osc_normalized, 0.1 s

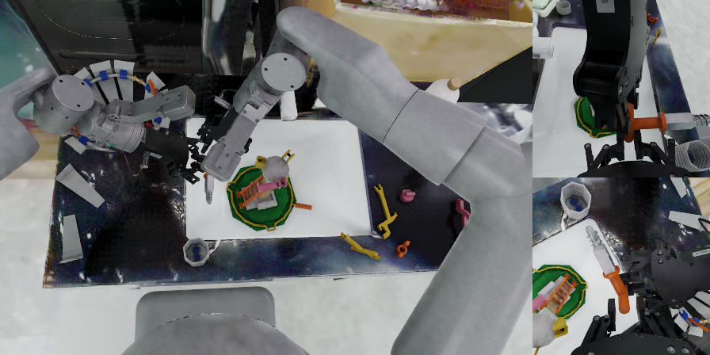R 409 -9 198, -18 37 -91, 41 87 27, 25. L 398 15 157, -13 -80 -59, -98 1 20, 11. Camera 138 10 881, 30 -15 -94, -5 -99 15

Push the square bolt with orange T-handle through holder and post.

[-0.001, -0.001, -0.012, -0.008, -0.005, 0.003, 0.43, 0.000, 0.000, 0.000, 0.000, 0.000, 0.000, 1.00]
